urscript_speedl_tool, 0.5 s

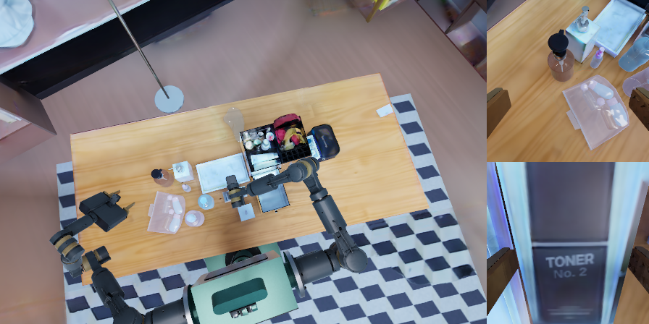R -45 1425 148, 0 100 0, 28 0 -96, 64. L -484 1134 98, 39 77 51, 80 0 -60, 72. Camera 1475, 0 98 22, 100 0 0

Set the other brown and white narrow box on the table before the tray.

speedl(in_tool([0.036, 0.049, -0.088, 0.00, 0.00, 0.00]), a=5) # right
rq_move(0) # right
speedl(in_tool([0.000, 0.000, 0.000, 0.00, 0.00, 0.00]), a=5) # left
rq_move(0) # left
